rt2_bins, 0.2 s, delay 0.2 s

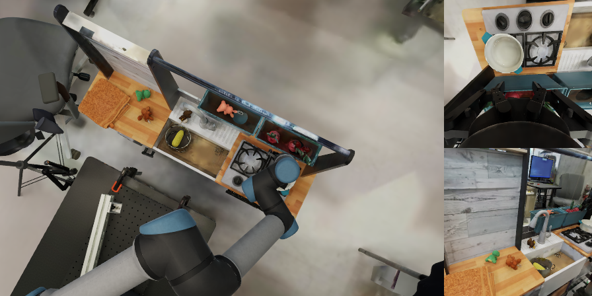R 801 -281 348, 24 0 -97, 3 100 0, 66. Camera 595 -127 1615, 10 6 -99, 48 -88 0

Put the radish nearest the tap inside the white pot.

0 128 127 128 129 128 128 57
